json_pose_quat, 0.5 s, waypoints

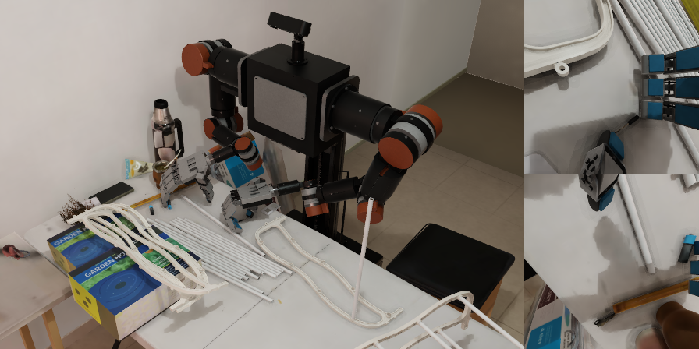R 241 -291 40, -37 2 -93, -32 94 15, 141, tips -101 -35 149, -166 -203 125, -134 -218 125, -104 -236 124. L 200 -76 16, 8 11 -99, 99 -10 7, 42, tips -102 63 137, -100 117 136, -74 134 135, -45 145 129. Camera 1417 1106 1380, -62 -55 -56, -67 75 0
{"right": {"position": [0.241, -0.291, 0.040], "rotation": [0.185, 0.174, -0.966, -0.042], "gripper": 0.141, "thumb": [-0.101, -0.035, 0.149], "index": [-0.166, -0.203, 0.125], "middle": [-0.134, -0.218, 0.125], "ring": [-0.104, -0.236, 0.124]}, "left": {"position": [0.200, -0.076, 0.016], "rotation": [0.012, -0.737, -0.672, -0.068], "gripper": 0.042, "thumb": [-0.102, 0.063, 0.137], "index": [-0.100, 0.117, 0.136], "middle": [-0.074, 0.134, 0.135], "ring": [-0.045, 0.145, 0.129]}}

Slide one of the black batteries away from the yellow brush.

{"right": {"position": [0.237, -0.287, 0.042], "rotation": [0.170, 0.177, -0.968, -0.053], "gripper": 0.142, "middle": [-0.134, -0.219, 0.125], "ring": [-0.104, -0.235, 0.124]}, "left": {"rotation": [0.016, -0.735, -0.674, -0.071], "gripper": 0.044, "thumb": [-0.101, 0.062, 0.137], "index": [-0.101, 0.118, 0.136], "middle": [-0.074, 0.133, 0.134]}}
